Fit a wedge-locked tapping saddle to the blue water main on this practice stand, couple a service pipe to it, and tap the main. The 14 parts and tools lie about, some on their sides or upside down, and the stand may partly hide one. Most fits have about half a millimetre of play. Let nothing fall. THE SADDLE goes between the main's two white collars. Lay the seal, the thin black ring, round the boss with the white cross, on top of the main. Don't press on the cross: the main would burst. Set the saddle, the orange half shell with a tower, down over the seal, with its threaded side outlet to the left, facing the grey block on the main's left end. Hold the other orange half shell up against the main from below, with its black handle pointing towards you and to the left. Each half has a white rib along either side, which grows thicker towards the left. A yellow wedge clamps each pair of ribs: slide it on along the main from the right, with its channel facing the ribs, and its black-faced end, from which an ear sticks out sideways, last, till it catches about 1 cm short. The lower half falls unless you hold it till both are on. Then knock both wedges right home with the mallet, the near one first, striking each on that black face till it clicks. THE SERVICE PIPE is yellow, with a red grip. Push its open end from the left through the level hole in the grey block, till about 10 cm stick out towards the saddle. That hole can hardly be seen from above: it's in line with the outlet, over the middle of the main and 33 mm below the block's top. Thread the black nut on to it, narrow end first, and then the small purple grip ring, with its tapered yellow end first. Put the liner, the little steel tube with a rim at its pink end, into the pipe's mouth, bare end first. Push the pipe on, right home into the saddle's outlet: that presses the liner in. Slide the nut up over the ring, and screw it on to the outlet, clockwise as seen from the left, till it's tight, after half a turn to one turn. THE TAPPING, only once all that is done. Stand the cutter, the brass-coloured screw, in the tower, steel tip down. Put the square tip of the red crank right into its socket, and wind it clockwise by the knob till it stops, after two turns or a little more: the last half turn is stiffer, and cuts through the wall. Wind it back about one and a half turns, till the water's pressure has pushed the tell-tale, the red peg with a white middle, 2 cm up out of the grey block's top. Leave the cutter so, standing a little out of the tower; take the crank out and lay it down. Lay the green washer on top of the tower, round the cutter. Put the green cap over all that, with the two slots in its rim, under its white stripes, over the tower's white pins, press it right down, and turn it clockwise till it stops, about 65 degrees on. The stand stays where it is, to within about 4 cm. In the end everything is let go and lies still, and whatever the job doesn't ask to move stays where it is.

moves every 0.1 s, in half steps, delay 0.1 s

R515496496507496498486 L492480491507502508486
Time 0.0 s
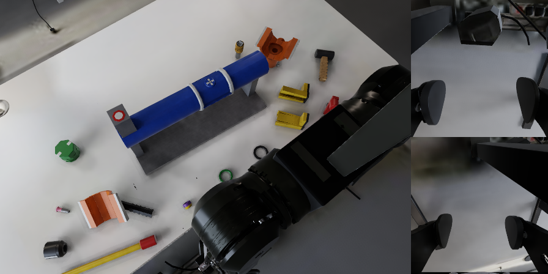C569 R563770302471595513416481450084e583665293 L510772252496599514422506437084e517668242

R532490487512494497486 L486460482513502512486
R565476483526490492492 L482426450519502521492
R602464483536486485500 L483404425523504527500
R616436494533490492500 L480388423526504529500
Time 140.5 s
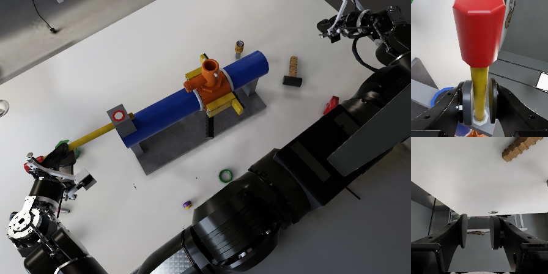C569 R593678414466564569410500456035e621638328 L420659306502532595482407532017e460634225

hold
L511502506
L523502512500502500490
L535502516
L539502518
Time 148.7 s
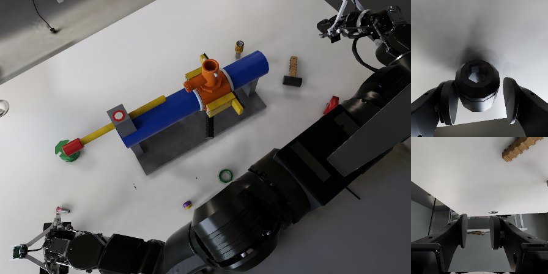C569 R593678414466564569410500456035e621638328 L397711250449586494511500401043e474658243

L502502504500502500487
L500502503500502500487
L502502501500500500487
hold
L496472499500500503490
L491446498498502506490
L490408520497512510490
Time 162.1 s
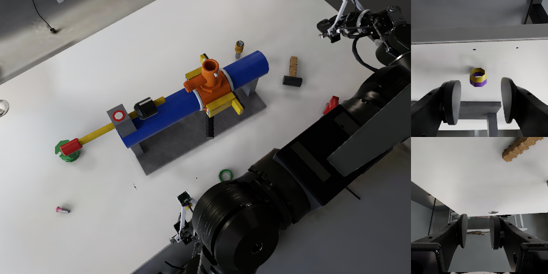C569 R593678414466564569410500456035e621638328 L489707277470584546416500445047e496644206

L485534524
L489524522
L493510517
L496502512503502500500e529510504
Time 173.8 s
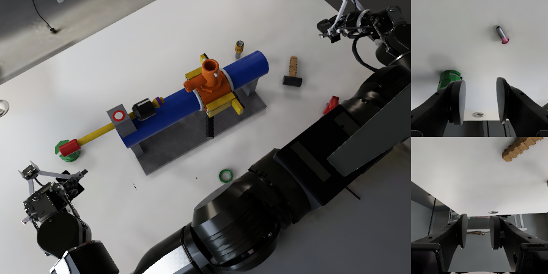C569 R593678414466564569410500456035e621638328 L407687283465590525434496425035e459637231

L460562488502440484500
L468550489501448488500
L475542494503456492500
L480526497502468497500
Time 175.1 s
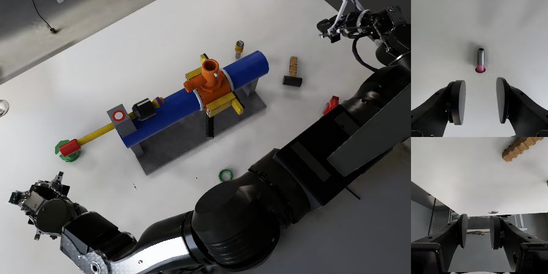C569 R593678414466564569410500456035e621638328 L397703277468595506482500402035e458644247

hold
hold
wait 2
L500516497500500497500
L500532497499498494500
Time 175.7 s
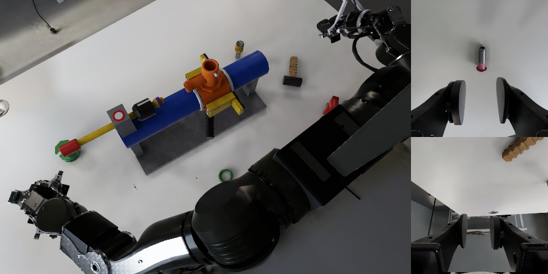C569 R593678414466564569410500456035e621638328 L397704277468594506483501402035e458644249

L497544498
L494550505
L491540508
L492528511503500500500
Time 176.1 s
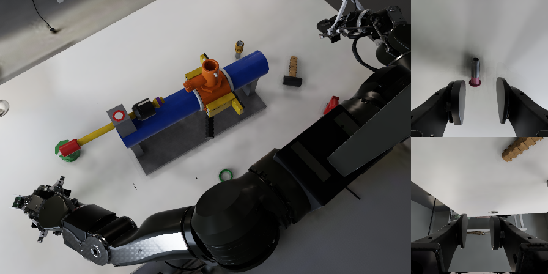C569 R593678414466564569410500456035e621638328 L396712276469595505484500401035e457644255

L489508514503502502500
L499502512502502501500
L501502508500504500464
L502504504500502500464
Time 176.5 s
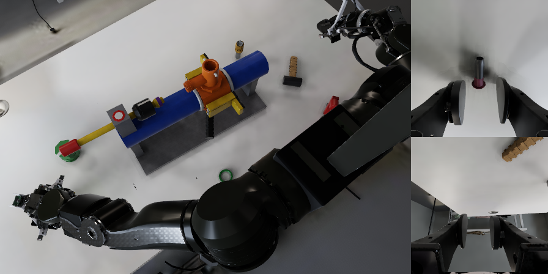C569 R593678414466564569410500456035e621638328 L393713278467594506482500402022e455641262

L504504501501500498478
L506504502500502497486
L506504502501500498486
L504502501500500500486
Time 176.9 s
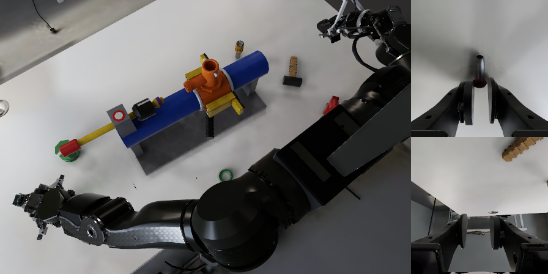C569 R593678414466564569410500456035e621638328 L393713278467594507482501402015e455641263

L503504500
L502504494
L502502494
hold
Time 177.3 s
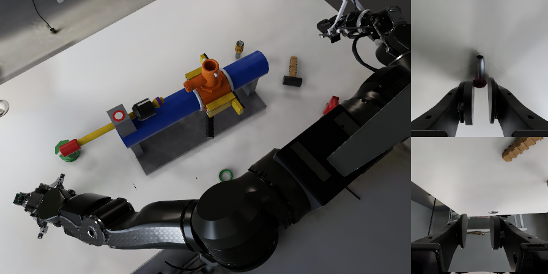C569 R593678414466564569410500456035e621638328 L393713279467594508482502402015e455642262

L504502495
hold
Le498496506
Le498496506
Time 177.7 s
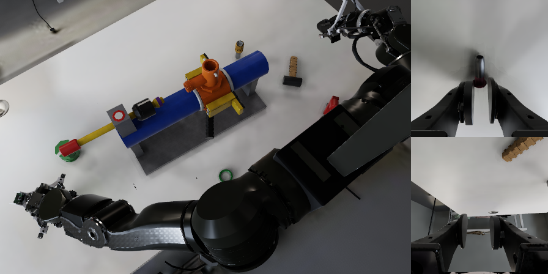C569 R593678414466564569410500456035e621638328 L393713279467594508481501402015e456642261

Le498496506
L494476501500502503490e501506471
L487450501501506506490e504506448
L477408511502512511490
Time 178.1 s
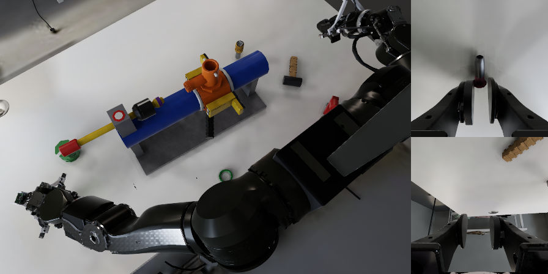C569 R593678414466564569410500456035e621638328 L395712279468595507481501402015e456643259

L473380520499512512490
L470366545497526518490
L468366561495534521490
L474364573494542525490
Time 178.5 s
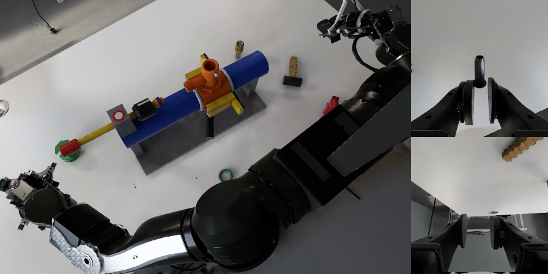C569 R593678414466564569410500456035e621638328 L392690285464593508466495406015e454639250

L480360577493546527490
L503364577490552530490
L520368577491556533490
L544388572491558536490
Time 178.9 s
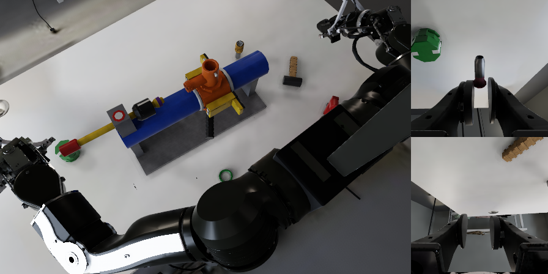C569 R593678414466564569410500456035e621638328 L393670297455588514441482421015e451633250

L559404566490558537490
L575424560490558537490e492472474
L583438556490556537490e492472477
L588446553490556540490
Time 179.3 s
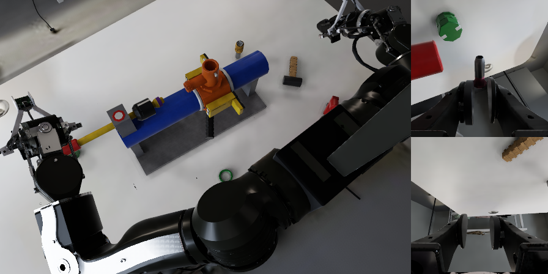C569 R593678414466564569410500456035e621638328 L408654310443577529421458456015e449630247

L591450555493556540490
L600462554493556537490
L604468554494556538490
L607476557494556538490
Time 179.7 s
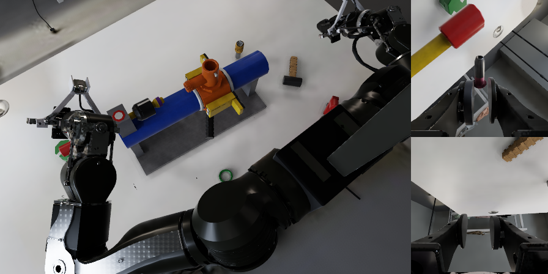C569 R593678414466564569410500456035e621638328 L424647318437565544424437484015e449629246

L613484559494558538490e496502529
L614492557493556537490e497506538
L613490556494556538490
L616496555494556538490
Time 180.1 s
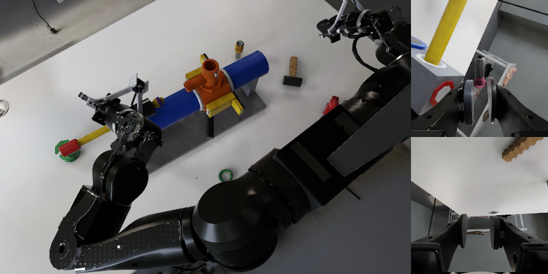C569 R593678414466564569410500456035e621638328 L447646329442551564447417518015e450631252

L618504552494556538490
L622512550494556538490
L623518549494556538490
L618526542493550537490e541560542
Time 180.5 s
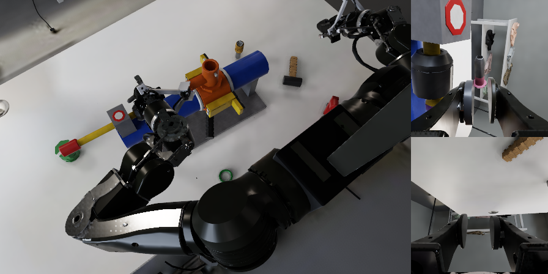C569 R593678414466564569410500456035e621638328 L465648337452540578478409534015e452636260

L605530533494544535490e546562532
L573552516495528521490
L538566506495516514490
L513556502498510509490
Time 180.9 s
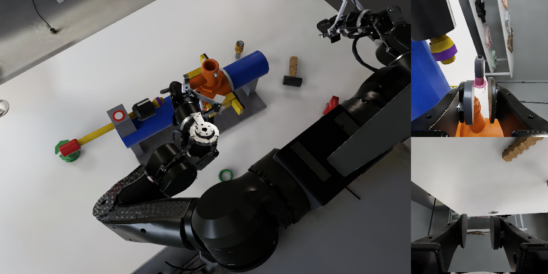C569 R593678414466564569410500456035e621638328 L482656343465534587509409539015e459646265

L508538503502508504490e521528471
L502516501e519524477
L500512497
hold
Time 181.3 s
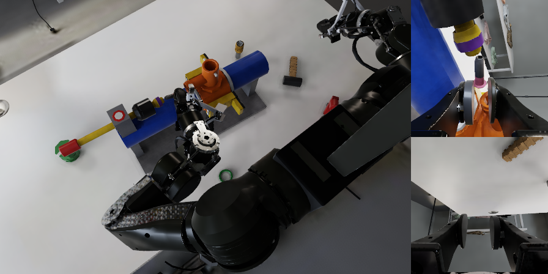C569 R593678414466564569410500456035e621638328 L483662343467533589511408538015e461649261

L499494504
L499494504
L500494503
L500494503
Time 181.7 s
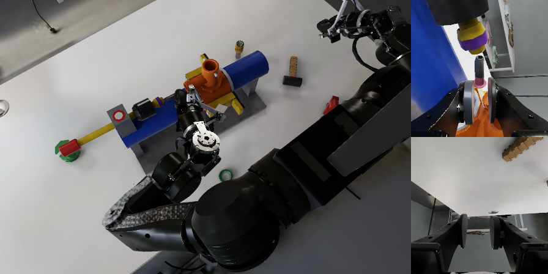C569 R593678414466564569410500456035e621638328 L483662343467533589511408538015e462649261

L500496503
hold
L498492503498498499490
L494486505494496498490
L494486505492496497490
L496488505491498498490e507506508
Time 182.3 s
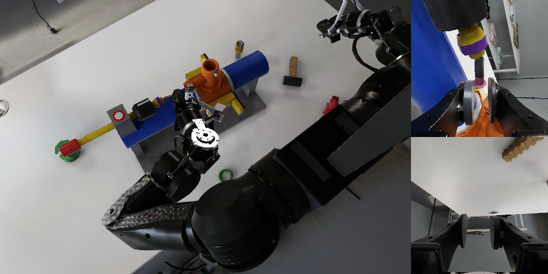C569 R593678414466564569410500456035e621638328 L482662343466537586510410543015e462649262

L494496501493498500490e504506501
L496502499
L496506495
L495506494
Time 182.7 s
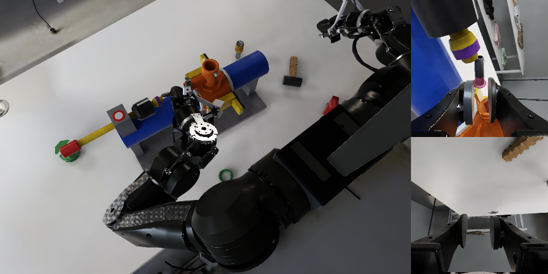C569 R593678414466564569410500456035e621638328 L481660344465540585510412546015e462650263

L493510492
L493512492497500500490
L496514492
L495514494
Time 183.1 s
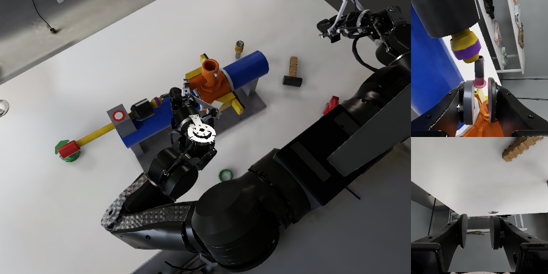C569 R593678414466564569410500456035e621638328 L480661343466540585510412546015e461649262

L495512494501498496490
L494508495503498492490
L494502495506498485490
L494494495511498478490
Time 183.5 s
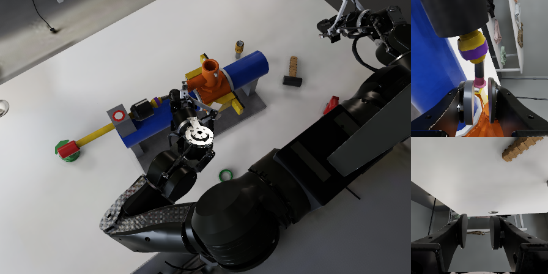C569 R593678414466564569410500456035e621638328 L480662343469540586505410543015e461649259

L492492494513498475490
L490492493515496476490
L489492492513496479490e505504466
L489492492510498483490e504504471
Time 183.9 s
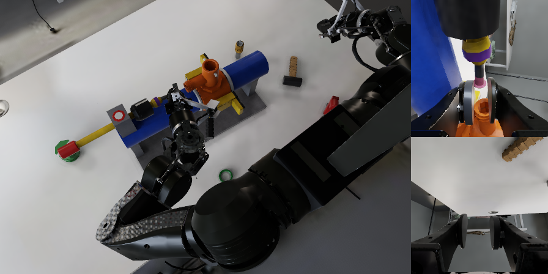C569 R593678414466564569410500456035e621638328 L480660343476536590489407534015e460648255

L490496493506498489490
L491500496
L494500498
L496500499
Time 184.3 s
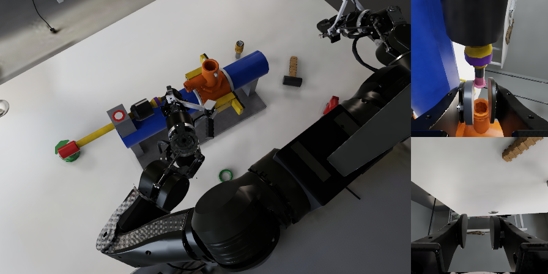C569 R593678414466564569410500456035e621638328 L479659342478535591485406532015e461648253

L496500499
L497500498
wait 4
L503500502498500506490
L509500504496500509490
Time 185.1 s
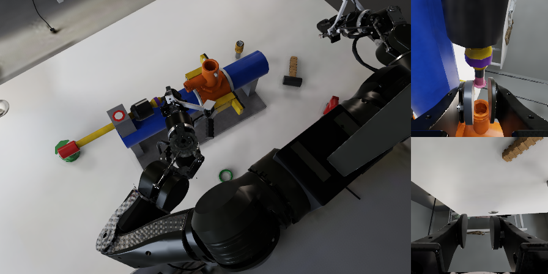C569 R593678414466564569410500456035e621638328 L478659342476535591485406532015e461649253

L517502507490502517490
L524504511485504524490
L523504512485506524490
L522504511486504522490
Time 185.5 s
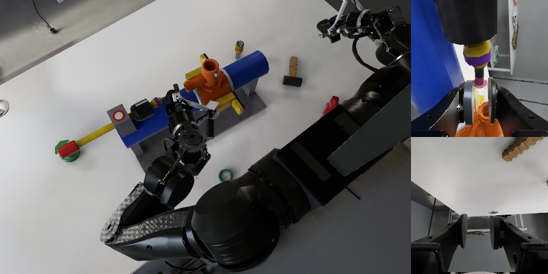C569 R593678414466564569410500456035e621638328 L480661342470540587499409541015e462650257

L512502507489502519490
L511500506492502514490
L506500505497502508490
L506500505
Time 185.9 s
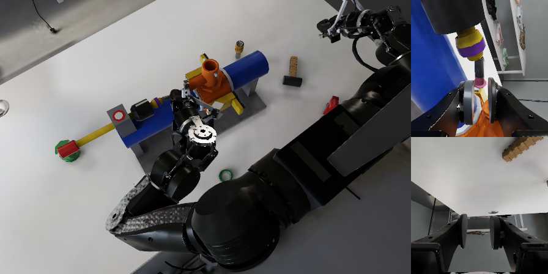C569 R593678414466564569410500456035e621638328 L480661342465541584508412546015e463651261

L506502505
L505500504
L506500502
L508500503
L506500502
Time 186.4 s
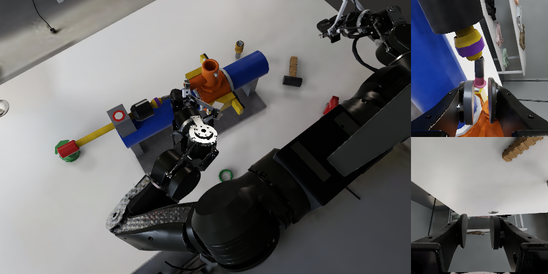C569 R593678414466564569410500456035e621638328 L481661343465541584509412546015e463651261

L503500502
hold
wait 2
L498502499501500498490
L495502496502500497490
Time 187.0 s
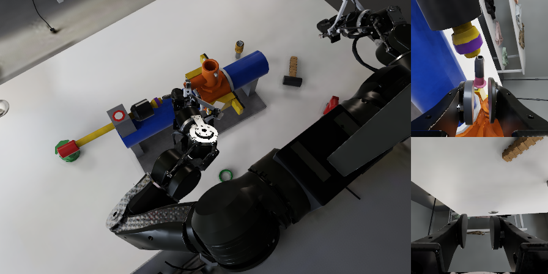C569 R593678414466564569410500456035e621638328 L481661343466541585509412546015e463651261

L495500496505502496490
L494500495506502495490
L492500497
L490500497
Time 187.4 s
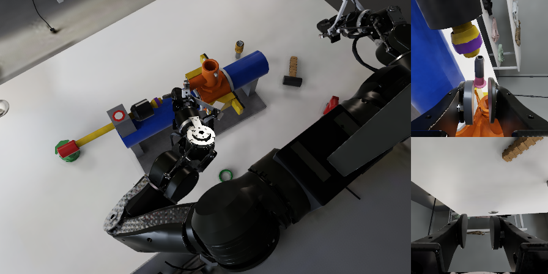C569 R593678414466564569410500456035e621638328 L481661343469539587507410543015e462650260

L491498496
L489500494
L492504494
L492506494
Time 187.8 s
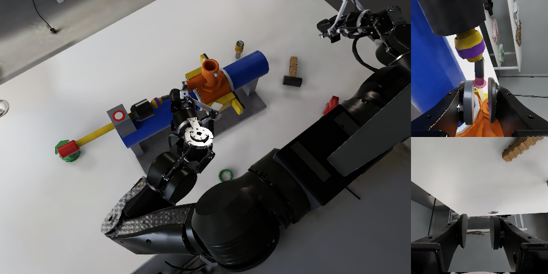C569 R593678414466564569410500456035e621638328 L480661343469539587507410543015e462649259

L492508494
L491510496
L492508494501498498490
L492506494502496494490
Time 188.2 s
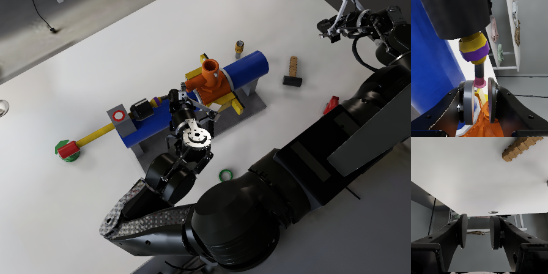C569 R593678414466564569410500456035e621638328 L479662343469538587507409542015e461649258

L492500494508496486490
L492494494514498478490
L490494493513498475490
L489492492513496475490e505502466
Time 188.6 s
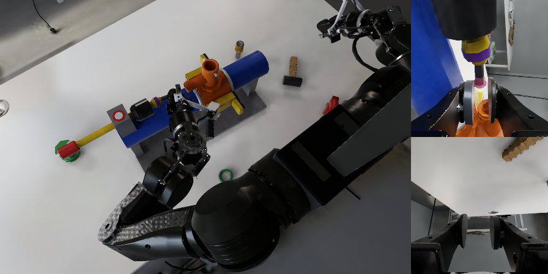C569 R593678414466564569410500456035e621638328 L480661343474535590496406535015e461649255

L489492492513498479490e504502468
L487494491510498483490
L489496492504498491490
L490500493
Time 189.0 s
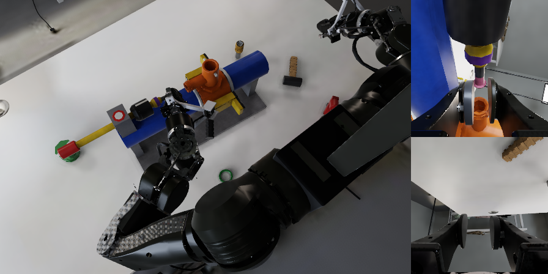C569 R593678414466564569410500456035e621638328 L479659342479531593483406528015e461649251

L494500495
L495500496
L495500496
L495500496
L495500496
hold
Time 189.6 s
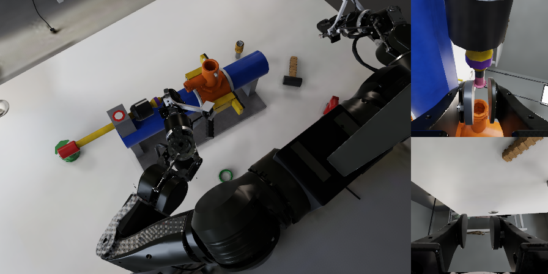C569 R593678414466564569410500456035e621638328 L478659342479531593482406528015e461648250

hold
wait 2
L500498500500500500509
L498494499
L498494499
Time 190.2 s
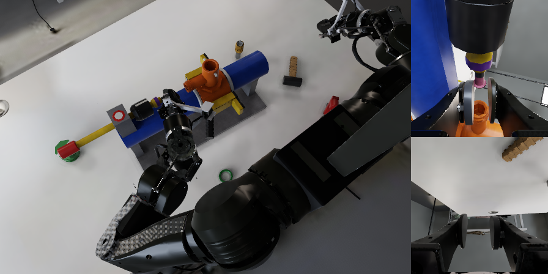C569 R593678414466564569410500456035e621638328 L478659341478531592482406528015e461648250

L497496498
L494498498
L494498498
L492496497503500500490
